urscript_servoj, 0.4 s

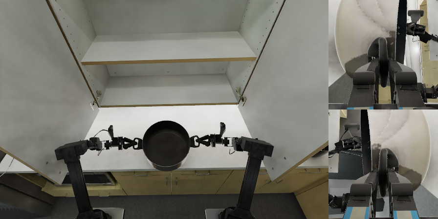R joints -16 42 14 -100 -82 109, 433 -211 196, 23 95 -23, 18 -27 -94, 12. L joints 12 40 17 97 -80 -107, 427 176 192, 21 -95 -22, -17 -25 95, 11. Camera -90 -21 1077, 67 1 -74, -1 -100 -3
servoj([-0.2865, 0.7251, 0.2452, -1.7499, -1.4304, 1.8973]) # right
rq_move(215) # right
servoj([0.2023, 0.7043, 0.3023, 1.6843, -1.3945, -1.8760]) # left
rq_move(218) # left

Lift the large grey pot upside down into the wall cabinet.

servoj([-0.2900, 0.6495, 0.2754, -1.8001, -1.5200, 1.6050]) # right
rq_move(255) # right
servoj([0.1864, 0.6127, 0.2886, 1.7694, -1.4670, -1.6319]) # left
rq_move(255) # left
